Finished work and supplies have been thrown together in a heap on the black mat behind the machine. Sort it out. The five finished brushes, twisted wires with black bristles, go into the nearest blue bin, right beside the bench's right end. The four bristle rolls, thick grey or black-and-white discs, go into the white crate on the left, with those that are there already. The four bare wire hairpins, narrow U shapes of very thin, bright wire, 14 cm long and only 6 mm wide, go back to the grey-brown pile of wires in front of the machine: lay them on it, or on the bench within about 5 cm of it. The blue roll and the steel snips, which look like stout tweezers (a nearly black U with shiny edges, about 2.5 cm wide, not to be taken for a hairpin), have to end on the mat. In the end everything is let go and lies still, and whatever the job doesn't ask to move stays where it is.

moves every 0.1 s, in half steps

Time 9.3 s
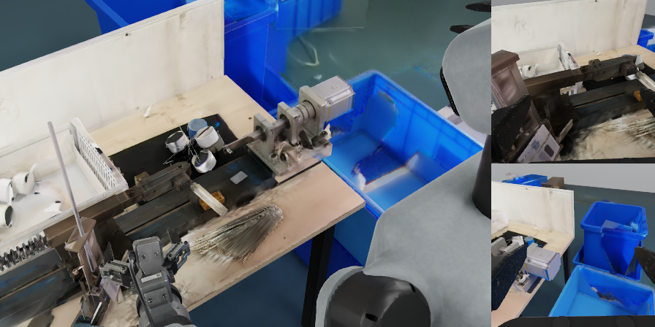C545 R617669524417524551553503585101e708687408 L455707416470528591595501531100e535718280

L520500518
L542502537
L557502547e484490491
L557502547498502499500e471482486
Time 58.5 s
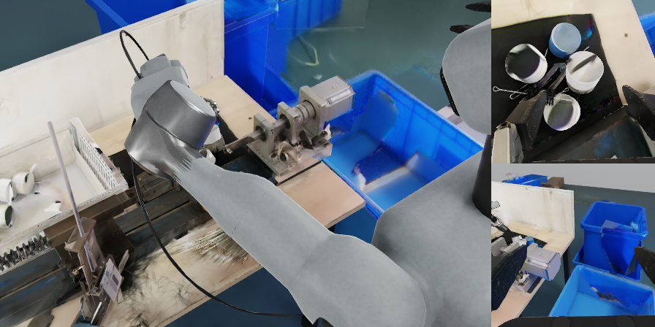C545 R617669524417524551553503585101e708687408 L479740518519586547592468522074e477634398

L499504498
hold
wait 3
L507512512502498509500
L514524525502498515500
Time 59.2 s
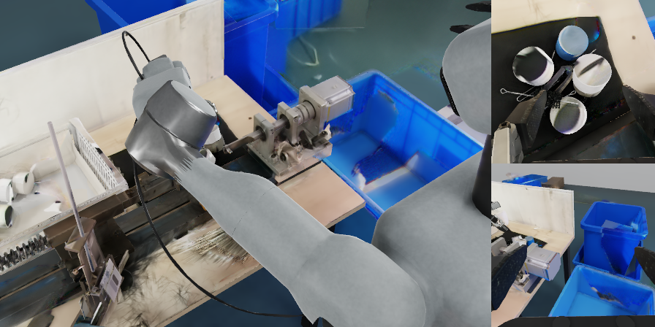C545 R617669524417524551553503585101e708687408 L478742519514587548593472523074e477635399

L531532530501500517500
L527534529503498518500
L519536522501500511500e504536516
L513536514e495546509
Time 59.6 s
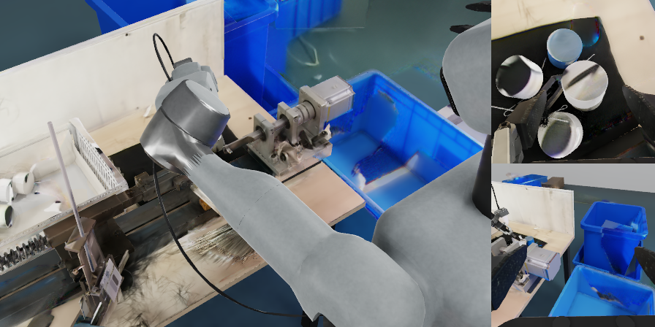C545 R617669524417524551553503585101e708687408 L482748524505587549596482523074e481638404

L506528514
L501520513
L503516511
L504514509
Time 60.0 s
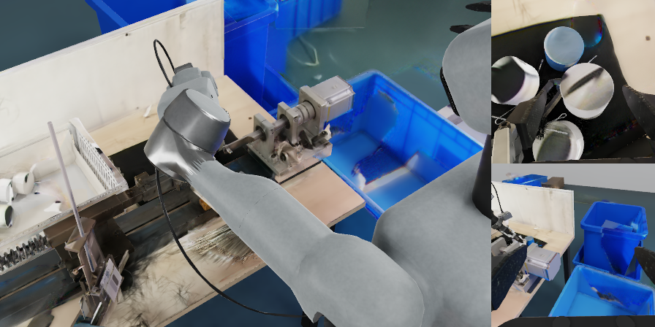C545 R617669524417524551553503585101e708687408 L482753527505587549595481523074e481644406

L504514507
L504514507
L504514507e499522502
L501510504e496518499
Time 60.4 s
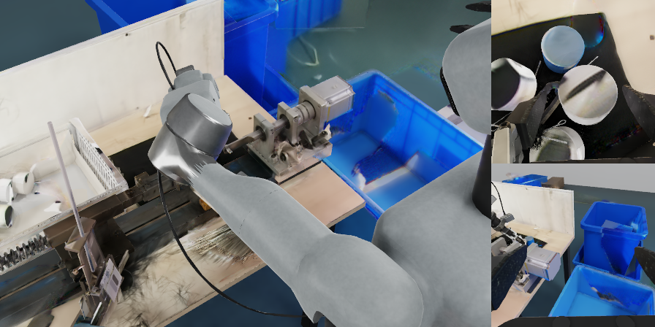C545 R617669524417524551553503585101e708687408 L482755528505587549596482523074e482647407

L503504503501498498460
L499500502501500498460
L501500502501500498460
L498502499500500500460
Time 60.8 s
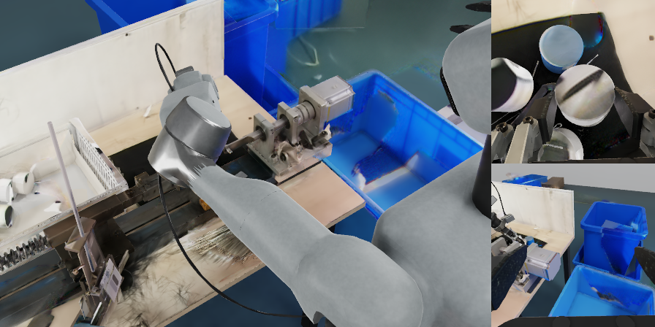C545 R617669524417524551553503585101e708687408 L483756528506587549595481523052e482649407

L500500500500500500460
L502500501500500500460
hold
L500482500
L500466500
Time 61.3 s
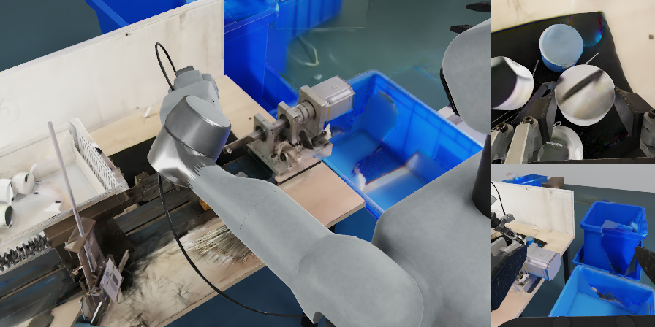C545 R617669524417524551553503585101e708687408 L483755528506587549595481523052e482647406

L496444501
L494432500
L478424490
L463422477
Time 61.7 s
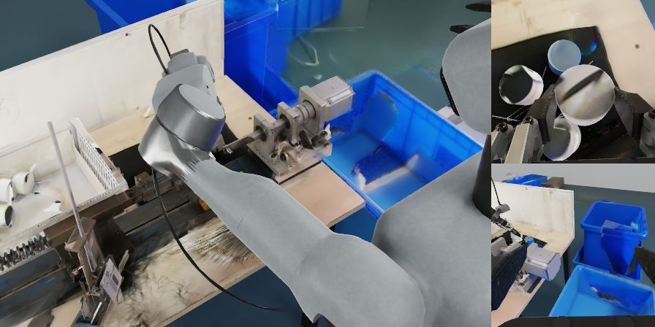C545 R617669524417524551553503585101e708687408 L480742526506587549595481523052e479640402

L452422470
L450424469
L472456482
L488484497
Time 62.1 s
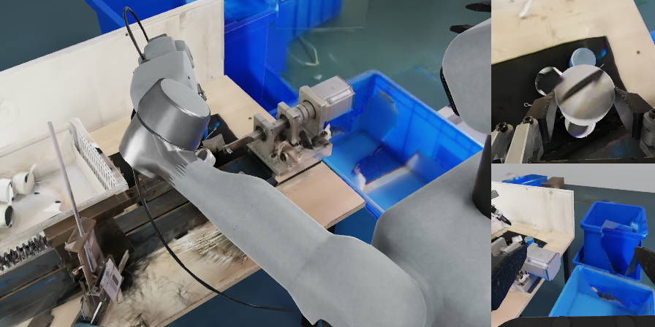C545 R617669524417524551553503585101e708687408 L471730521505587549595481524052e475632396

L506500500
hold
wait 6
L475498487499494502490
L450496471498488506490
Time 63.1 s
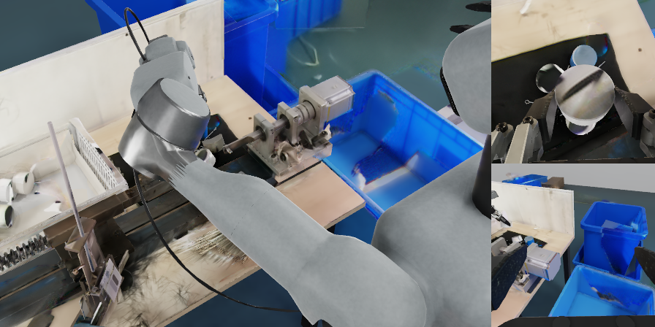C545 R617669524417524551553503585101e708687408 L469731519503587548595482526052e475632395

L435494465497478510490
L436494467497474510490
L444494470497474510490
L439496466497472512490
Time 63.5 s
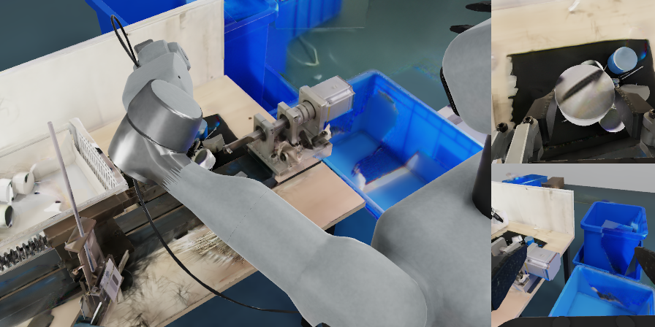C545 R617669524417524551553503585101e708687408 L455730512487588545589490544052e473629391

L441494467497474512490
L442494469495474511490
L438494468495472511490e483522487
L438492470497472512490e477532485
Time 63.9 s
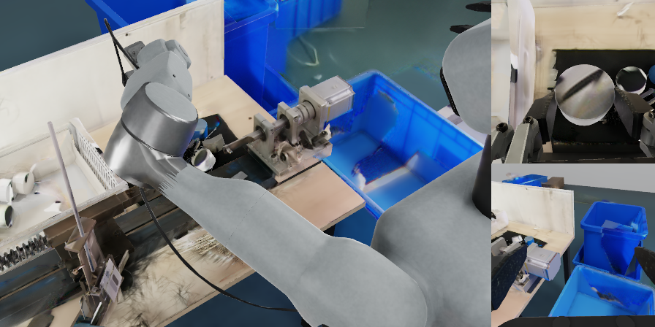C545 R617669524417524551553503585101e708687408 L442728505470588537579501561052e471629389

L446496472500472508490
L446498472497472510490
L440496469495472511490e490532499
L440498469497472512490e486544498
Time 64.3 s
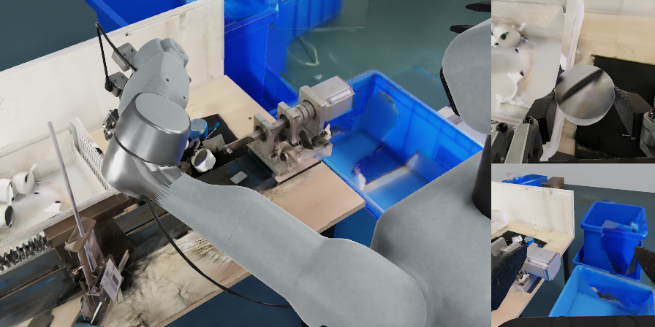C545 R617669524417524551553503585101e708687408 L429727498456585527565509576052e470634389

L444502472500472508490
L442504469497472510490
L440506469495472511490e497546512
L441512467495472511490e495558511
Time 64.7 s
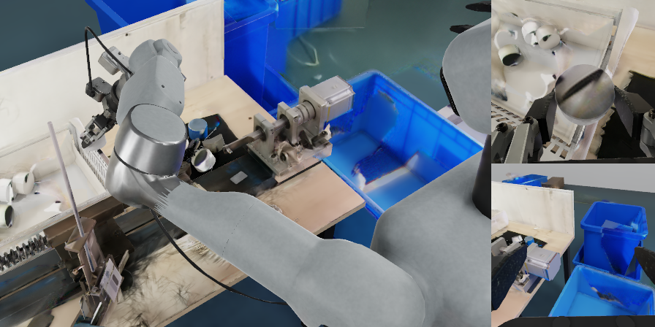C545 R617669524417524551553503585101e708687408 L416727491444582515547517587052e469641391

L447526468498472508490
L445526468497472510490
L447532468497474512490
L447538468495476509490e512558522
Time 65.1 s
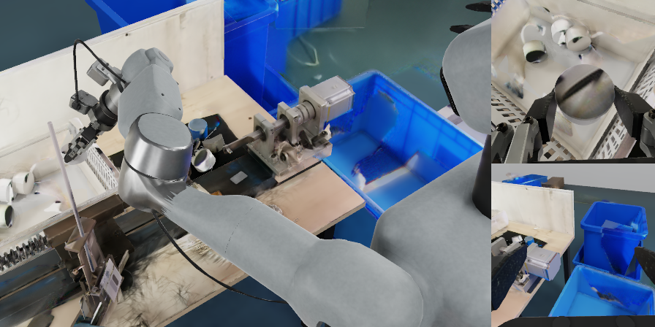C545 R617669524417524551553503585101e708687408 L405731485436577502529522593052e471649395

L447544466496486505490e501558504
L454550470501494498490
L453550468
L450548469
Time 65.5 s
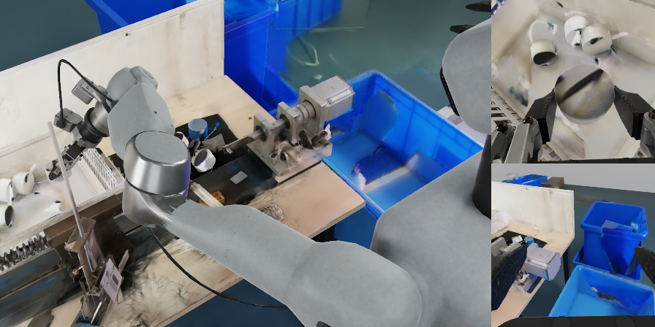C545 R617669524417524551553503585101e708687408 L396740480436577499525522594052e471657395

L452552470
L453552468
L471532477
L476530481
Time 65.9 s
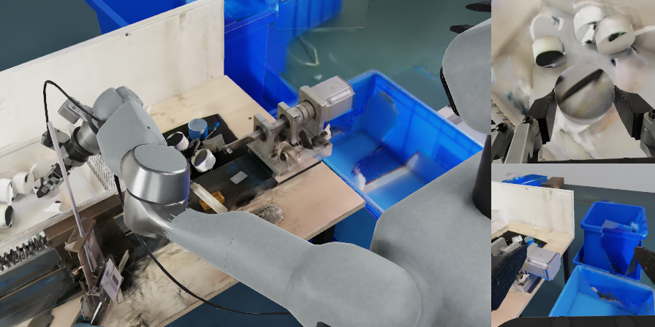C545 R617669524417524551553503585101e708687408 L388748475436577499525522594052e470662394

L475534487
L474538480
L485522485
L490518493
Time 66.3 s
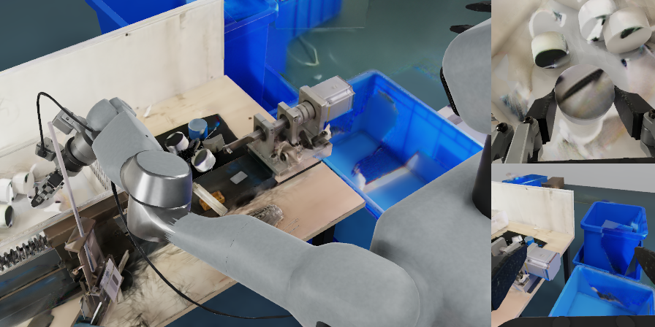C545 R617669524417524551553503585101e708687408 L385754473436577499525522594052e471666395

L491520495
L492522492e502524499
L492520492e502522499
L497522495
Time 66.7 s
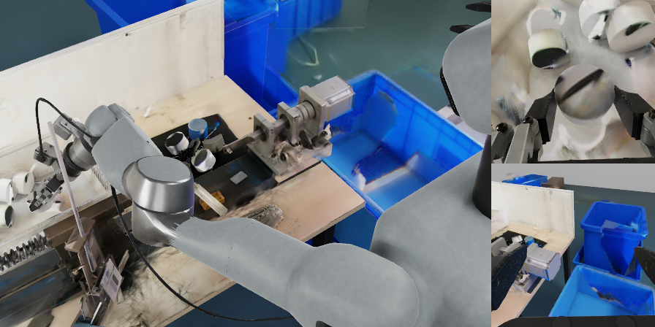C545 R617669524417524551553503585101e708687408 L383757473436577499525522594052e472669395

L495518495
L495516496
L493514494
L495508495
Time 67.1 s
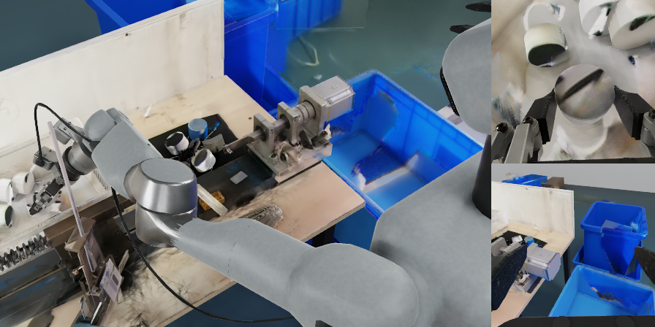C545 R617669524417524551553503585101e708687408 L383760472436577499525522594052e473671396

L499504498
hold
L499504498
L499504498
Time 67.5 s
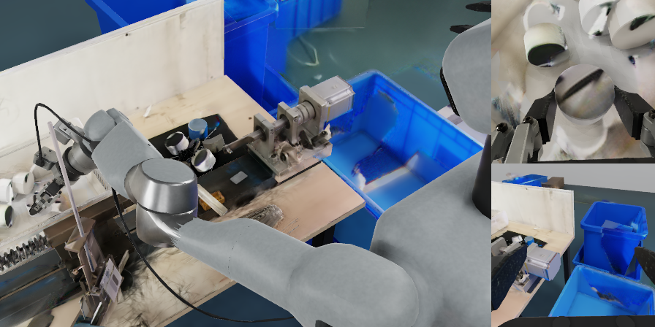C545 R617669524417524551553503585101e708687408 L383760472436577499525522594052e473671396

L499504496
L499502498
hold
hold
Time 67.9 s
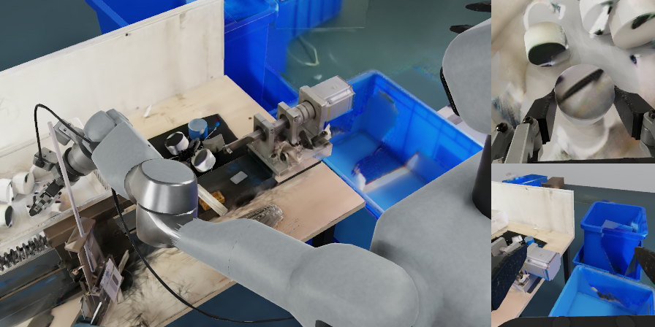C545 R617669524417524551553503585101e708687408 L382760472436577499525522594052e473671396

hold
hold
L500498500500500500515
L500498500500500500515
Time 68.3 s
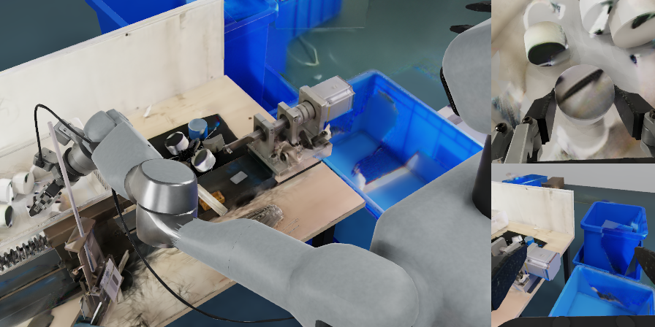C545 R617669524417524551553503585101e708687408 L383760472436577499525522594057e473671396

L500490500500500500512
L500484500
L499448502
L501416502
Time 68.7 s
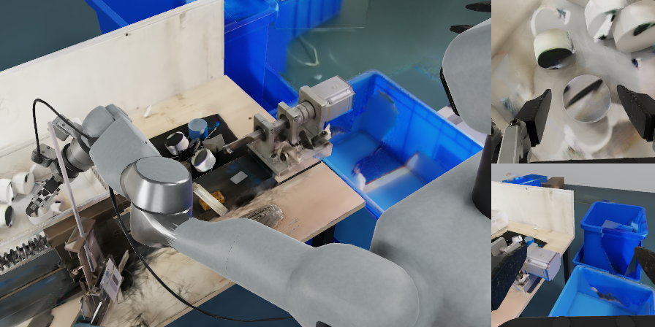C545 R617669524417524551553503585101e708687408 L382754471436577498524523594065e471667394

L515402519504502499500
L532408534507506498500
L549420547513514491505
L555424549518518488505
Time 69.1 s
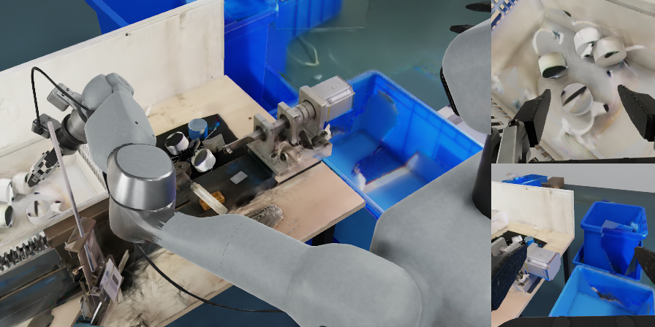C545 R617669524417524551553503585101e708687408 L388736477438579506530517594067e466657388

L555428547518516488506
L562432553515516490500e485474471
L565432556515518490505e490480478
L562432553515516490500
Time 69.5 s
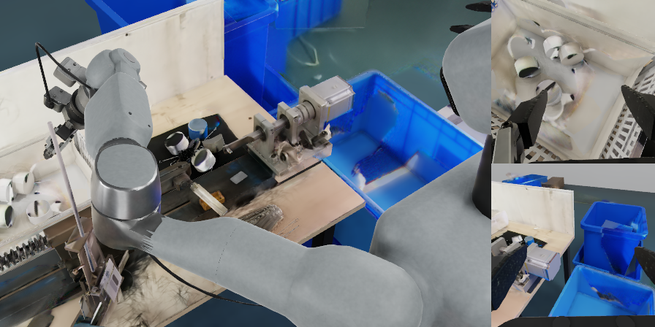C545 R617669524417524551553503585101e708687408 L400723487446581521541504591073e462651381

L535456531510508493500
L513484512
hold
hold
